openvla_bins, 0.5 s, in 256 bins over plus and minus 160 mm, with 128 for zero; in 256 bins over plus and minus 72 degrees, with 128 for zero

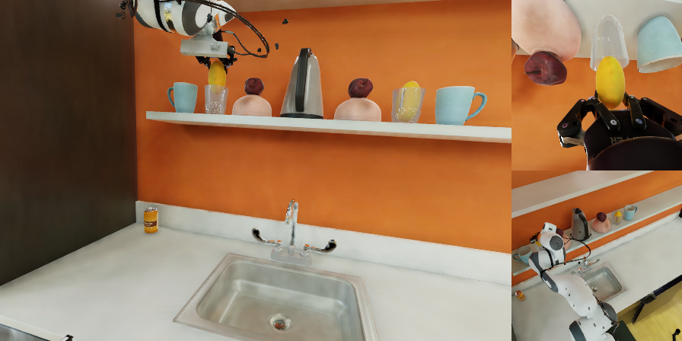R -132 -357 885, 5 39 92, -99 -9 10, 52. Camera 576, 5 -99 -16

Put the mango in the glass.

126 150 130 128 128 128 35
